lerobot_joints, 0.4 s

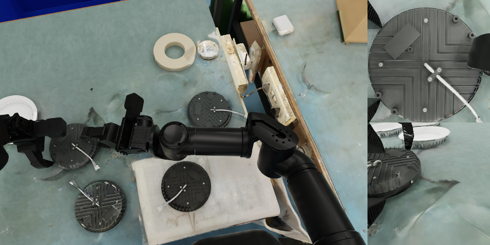R joints 108 -176 -95 -79 -158 -6 -34, 496 274 36, 31 74 -59, -23 -55 -81, 64. L joints 53 134 20 -75 41 -6 -56, 505 409 -5, 0 -10 -99, -99 12 -1, 94. Camera 155 54 889, 36 -9 -93, -23 -97 0
{"right_j1.pos": 107.8, "right_j2.pos": -176.1, "right_j3.pos": -94.6, "right_j4.pos": -79.3, "right_j5.pos": -157.5, "right_j6.pos": -6.5, "right_j7.pos": -33.5, "right_grip.pos": 68, "left_j1.pos": 53.2, "left_j2.pos": 134.1, "left_j3.pos": 19.8, "left_j4.pos": -75.0, "left_j5.pos": 41.3, "left_j6.pos": -6.1, "left_j7.pos": -56.2, "left_grip.pos": 100}

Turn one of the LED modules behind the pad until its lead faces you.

{"right_j1.pos": 107.9, "right_j2.pos": -176.8, "right_j3.pos": -94.9, "right_j4.pos": -82.8, "right_j5.pos": -157.3, "right_j6.pos": -10.4, "right_j7.pos": -34.9, "right_grip.pos": 65, "left_j1.pos": 57.3, "left_j2.pos": 137.3, "left_j3.pos": 22.2, "left_j4.pos": -67.6, "left_j5.pos": 35.8, "left_j6.pos": -18.8, "left_j7.pos": -58.1, "left_grip.pos": 100}
